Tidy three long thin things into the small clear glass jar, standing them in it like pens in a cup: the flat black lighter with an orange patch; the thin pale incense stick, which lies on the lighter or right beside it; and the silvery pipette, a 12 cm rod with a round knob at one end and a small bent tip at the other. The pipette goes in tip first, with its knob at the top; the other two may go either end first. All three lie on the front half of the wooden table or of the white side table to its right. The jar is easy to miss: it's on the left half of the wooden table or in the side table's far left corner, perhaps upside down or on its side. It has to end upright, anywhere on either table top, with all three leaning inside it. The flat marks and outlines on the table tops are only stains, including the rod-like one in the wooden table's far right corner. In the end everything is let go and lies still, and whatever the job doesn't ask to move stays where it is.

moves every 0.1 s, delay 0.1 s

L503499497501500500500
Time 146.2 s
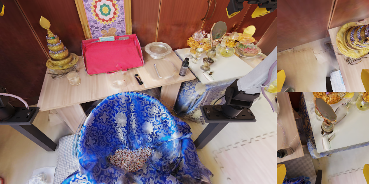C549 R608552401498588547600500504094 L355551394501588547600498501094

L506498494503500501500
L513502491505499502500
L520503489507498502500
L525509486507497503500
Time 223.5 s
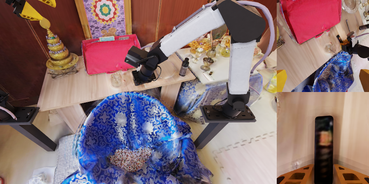C549 R504625377480589541592503539021 L420544382554577533584450479090

R501502499499500500480
R501501499499500500480
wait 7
R498496500500500501490
R495492501500500502490
R493482502501500503490
R491473503501500504490
R488459503499502505490
R484447502496503506490
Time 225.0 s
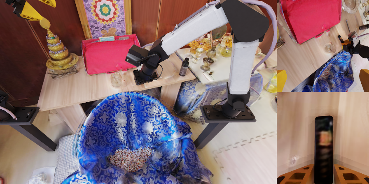C549 R506622376482590540592501539021 L420544382554577533584450479090

R478445501491507510490
R476449500486511512490
R476459498482514512490
R477467498479516512490
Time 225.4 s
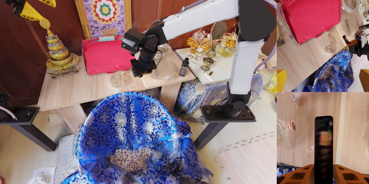C549 R503608374482593532593506535021 L420544382554577533584450479090

R476473498478517512490
R477479496476517510490
R477484495475517509490
R477484494475517508490
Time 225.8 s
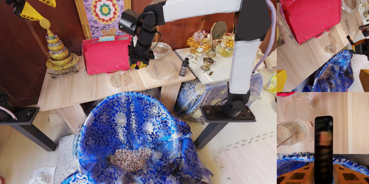C549 R498596372477596516596520519021 L420544382554577533584450479090

R476483495475518509490
R475482494475518509490
R475484494474517508490
R475487494474516507490
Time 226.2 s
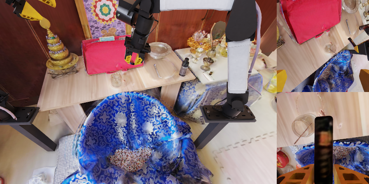C549 R494589370471596499596529498021 L420544382554577533584450479090

R474490494473516506490
R475493494472515506490
R474496494472515505490
R474498493471514505490
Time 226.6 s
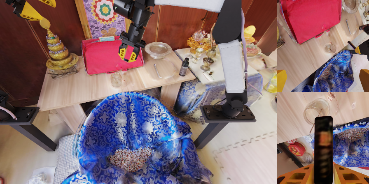C549 R488584368464591481592532478021 L420544382554577533584450479090

R473499493471513504490
R473499493470513504490
R473499494470512503490
R474499495471512503490
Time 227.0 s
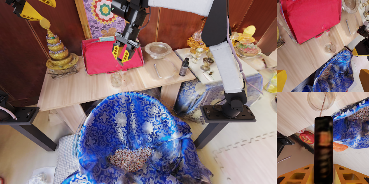C549 R482583366458584466588529462021 L420544382554577533584450479090

R480500497478509502490
R483500500479508501490
R482500503480507502490
R486502505483506502490
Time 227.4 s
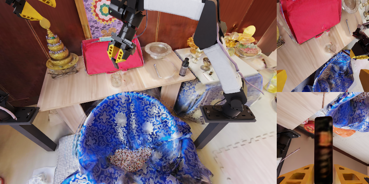C549 R476582364452574452583521449021 L420544382554577533584450479090

R491507506486505500490
R493508508489504500490
R493510510491503501490
R493511512492503501490
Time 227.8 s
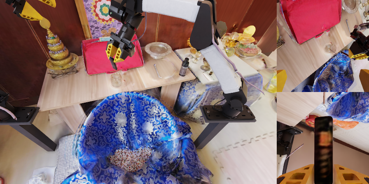C549 R475582364451569447582516444021 L420544382554577533584450479090

R494511513492503501490
R494510510493503501490
R493508508494502501490
R494507506495502500490
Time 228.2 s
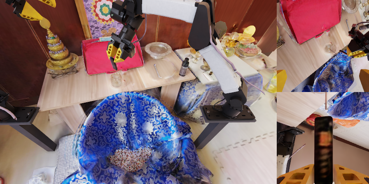C549 R475584366449567446581515443021 L420544382554577533584450479090

R495508505495502500490
R495507505495502500490
R495507505495501499490
R496507505495501499490
R495507505495501500490
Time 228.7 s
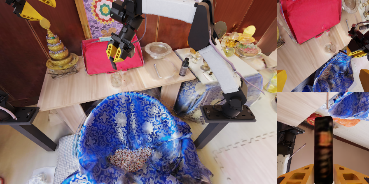C549 R474584366449567445580514442021 L420544382554577533584450479090

R495508505496501500490
R496507505496501500490
R496507505496501500490
R496507505496501500490
R496508505496501500490
R496508505496501500490
R496507505496501500490
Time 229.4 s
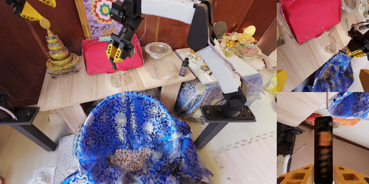C549 R474584366449566445581513442021 L420544382554577533584450479090

R497504504497501501490
R497503504497501501490
R497503504497501500490
R497503504497501500490
R497503504497501501490
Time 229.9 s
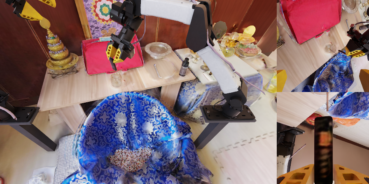C549 R474585367449566444581513442021 L420544382554577533584450479090

R498504504497501500490
R498505503497501500490
R498505504497501500490
R498505503497501500490
R498505503497501500490
R498505503497501500490
R500508504
R501510505498501499490
R503512505498501498490
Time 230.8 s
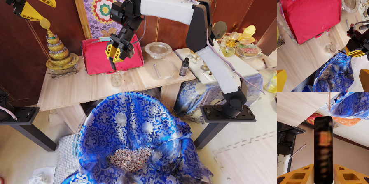C549 R473585367449566444580513442021 L420544382554577533584450479090

R502512506
R501514506
R500515506498501500490
R500516506
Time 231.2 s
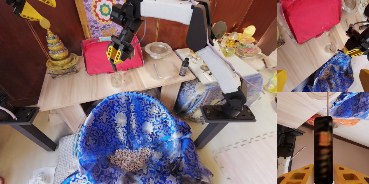C549 R474586367449566444580512442021 L420544382554577533584450479090

R501513505
R501510504
R500511504498501500490
R501512504497501500490
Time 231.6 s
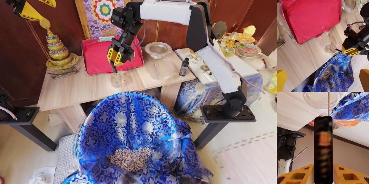C549 R474590368449566444580512441021 L420544382554577533584450479090

R501511504497501500490
R501511505
R501511504
R501511504
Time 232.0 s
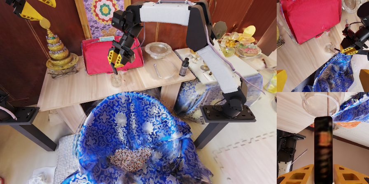C549 R474593369449566445580511441021 L420544382554577533584450479090

R501512504
R501512504
R501513504
R501515503
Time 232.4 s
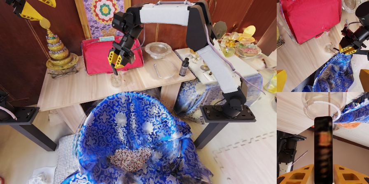C549 R474594370449566445579512440021 L420544382554577533584450479090

R501515504498501501490
R501515503
R503514503
R502509504
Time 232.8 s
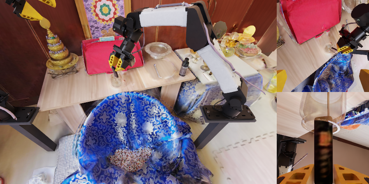C549 R474599370449566445579512440021 L420544382554577533584450479090

R501509504
R502510504
R501511504
R502512504
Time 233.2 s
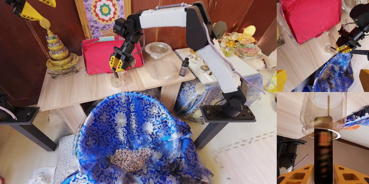C549 R474601371448566445579512440021 L420544382554577533584450479090

R502514504498501501490
R501516502
R501514501498500501490
R500511501
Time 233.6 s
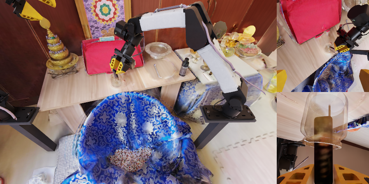C549 R474604372447565446578513439021 L420544382554577533584450479090

R500509500
R501508500
R501507500
R501506500
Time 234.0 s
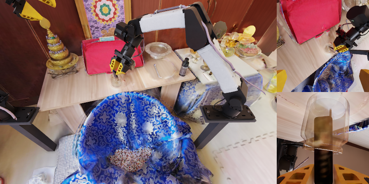C549 R474605372447565446578514439021 L420544382554577533584450479090

R501505500
R501505500
R501505500
R501506500
R501506500
R501505500
R501504501
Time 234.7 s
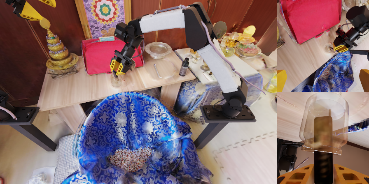C549 R474606372447565446578513439021 L420544382554577533584450479090

R501504501
R501504501
R501504501
R501504501
R500504501
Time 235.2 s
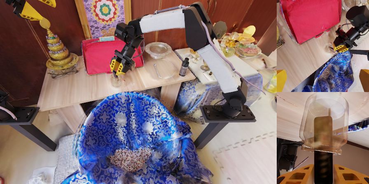C549 R474606372447564445578513439021 L420544382554577533584450479090

R500504500
R500504500
R500504500
R500505500
R500505501
R500505500
R501504500
R501505500
R501505500
R500504501
R500504501
R500503500
R500502500
R500502500500500499530
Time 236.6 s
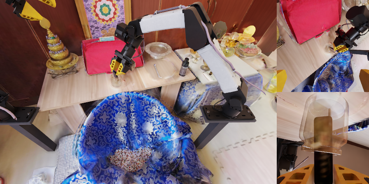C549 R474606372447564445578513439021 L420544382554577533584450479090

R500502500500500499530
R500502500500500500522
hold
hold
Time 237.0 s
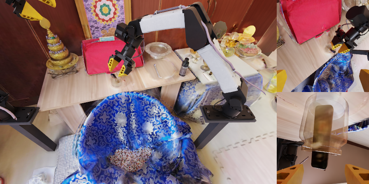C549 R474606372446564445578513439049 L420544382554577533584450479090

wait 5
R499495502
R498490503501500501500
R500481507
R501471511502500503500
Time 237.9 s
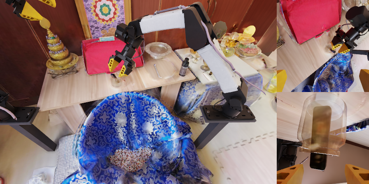C549 R474606371447564444579512439050 L420544382554577533584450479090

R508461518505500503500
R515456523507499502500
R523467526514495501500
R528480529522491501500
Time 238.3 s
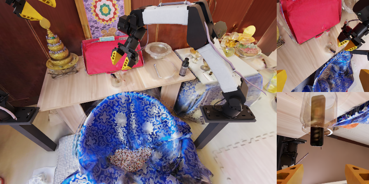C549 R479596375449565444579510439050 L420544382554577533584450479090

R533498528526488498500
R535501528529486497500
R536498528530484496500
R539495527530484495500
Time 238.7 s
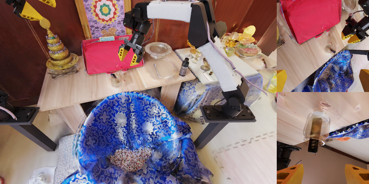C549 R488599383457576452585516450050 L420544382554577533584450479090

R539494527530483494496
R539495527530483493500
R539496528529483492494
R540497528528483491500
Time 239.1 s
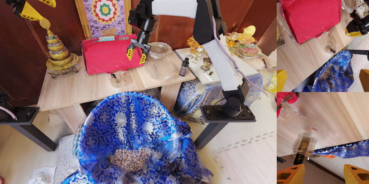C549 R499601389469588465593520468045 L420544382554577533584450479090

R539497531528483491495
R539497532528482491500
R539497533528482490500
R540497533528482489500
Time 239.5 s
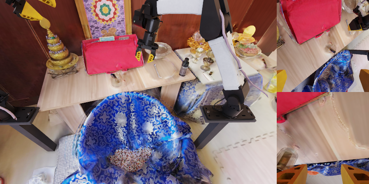C549 R509605396480596480598518489040 L420544382554577533584450479090

R539497534527483488500
R538498534526483488500
R532502531523486489500
R527504525518489490500
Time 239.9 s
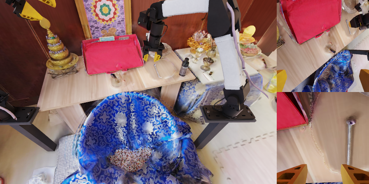C549 R519610404490600499599510508040 L420544382554577533584450479090

R522503520514492492500
R518499517512494494500
R514496514510497496500
R510493511509498497500
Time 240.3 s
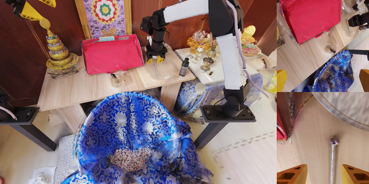C549 R524617408496600507598503517040 L420544382554577533584450479090

R508492510508499498500
R507491509507500499500
R507491509507500499500
R507491509507500499500
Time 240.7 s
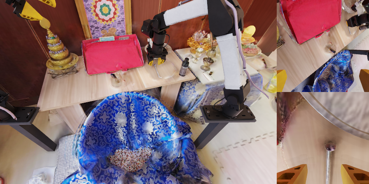C549 R526620409497600509598501519040 L420544382554577533584450479090

R506491509507500499500
R506488509506500499500
R505486509506501499500
R504485509506501499500
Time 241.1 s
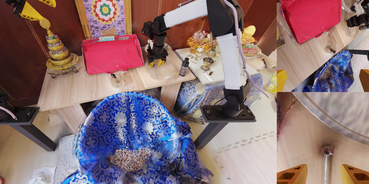C549 R526622409497599510598501520040 L420544382554577533584450479090

R504485508506501499500
R504485508506501499500
R504485508506501499500
R504485508506501499500
R504485508506501499500
R503486507505500499500
R502489505504500500500
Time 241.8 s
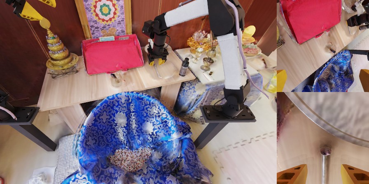C549 R527620410498599512598500519040 L420544382554577533584450479090

R501494503
R500497502
R500498501
R500498501
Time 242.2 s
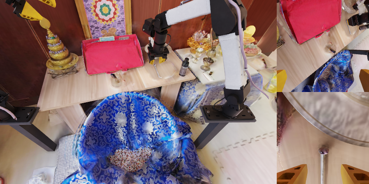C549 R527619411498599514598499519040 L420544382554577533584450479090

R500498501
R500498501
R500498501
R500498501
R500498501
R500498501
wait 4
R499501500
R499503500
R500506501
R500509501500501500500
R501511499
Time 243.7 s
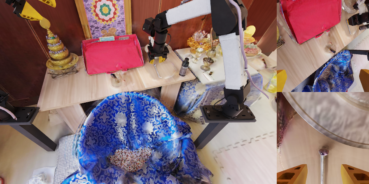C549 R527618412497599516598500519040 L420544382554577533584450479090

R502513498
R502515498
R502515498
R503517498498501498500
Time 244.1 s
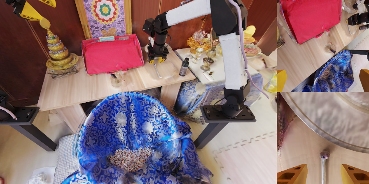C549 R527619412496599517598500519040 L420544382554577533584450479090

R503519498498501498500
R503519498498501498500
R503520496497501497500
R503521496497501497500
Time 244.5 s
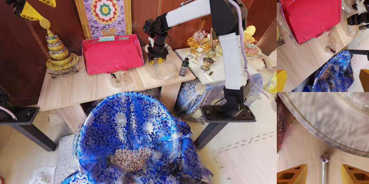C549 R526620413496598518598501519040 L420544382554577533584450479090

R503523496497501497500
R504526495496501497500
R504527494496501497500
R504529494496501497500
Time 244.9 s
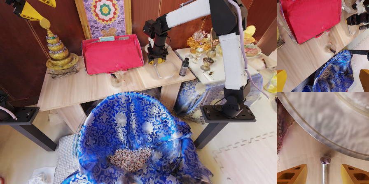C549 R526621413495598519598501519040 L420544382554577533584450479090

R505530494495501496500
R505530494495501496500
R505531494495501496500
R505531494495501496500
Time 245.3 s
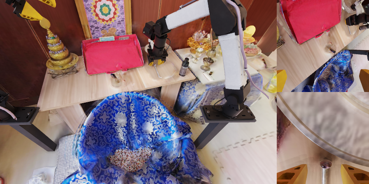C549 R526623413495598519598502519040 L420544382554577533584450479090

R505532494495501496500
R505532493495501496500
R506532493495501496500
R500500500500500500500
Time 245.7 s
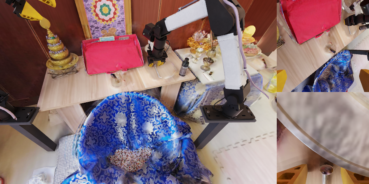C549 R526625414495598520598502519040 L420544382554577533584450479090

R500500500
hold
hold
R500501500500500500460
R500501500500500500460
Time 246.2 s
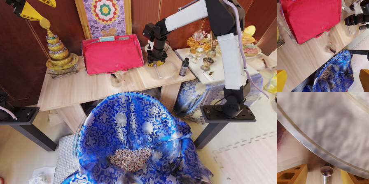C549 R526625414495598520598502519027 L420544382554577533584450479090

R500502499500500500486
R500501499500500500486
R500501499500500500486
hold
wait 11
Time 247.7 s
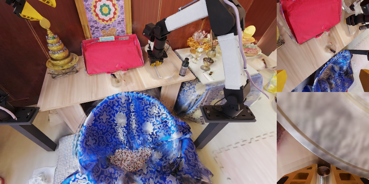C549 R526625414494598520598502519015 L420544382554577533584450479090

hold
R498495502500500501490
R496490504502500502490
R494481504502500503490
R493473504503500503490
R491459498504498504490
R488448495505497506490
R483443492509492510490
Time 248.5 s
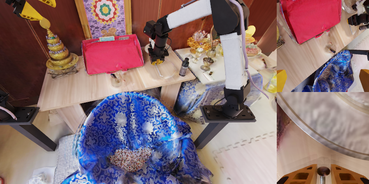C549 R527620413495598520598502519015 L420544382554577533584450479090

R475444488512487514490
R472456482513483515490
R473471477510481513490
R471481476509480512490
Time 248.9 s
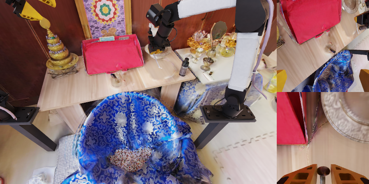C549 R521601411477591535595512530015 L420544382554577533584450479090

R468483476509480512490
R465480476509480512490
R463477476510480513490
R463477477510481514490
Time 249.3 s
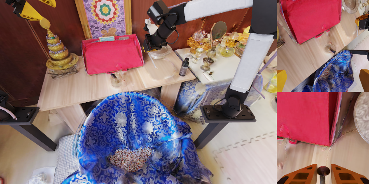C549 R512595406458581542585519548015 L420544382554577533584450479090

R464479476510480513490
R465480475510480512490
R465481475511480512490
R466481474511480513490
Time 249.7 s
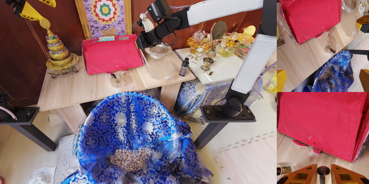C549 R501586402439565545572523565015 L420544382554577533584450479090

R467481473511480512490
R468482472511480512490
R468481472512480512490
R468483471512480512490
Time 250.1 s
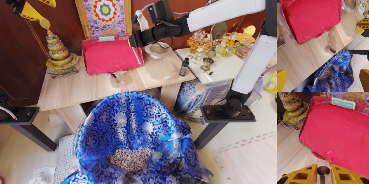C549 R491579397422547543557522579015 L420544382554577533584450479090

R468485471512480512490
R467489471512480511490
R467496471512480510490
R465507471511480508490
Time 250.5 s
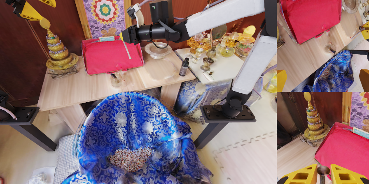C549 R482567391409522536540516591015 L420544382554577533584450479090

R467516472510481506490
R475521477506485502490
R478522478505487501490
R480520479505488502490
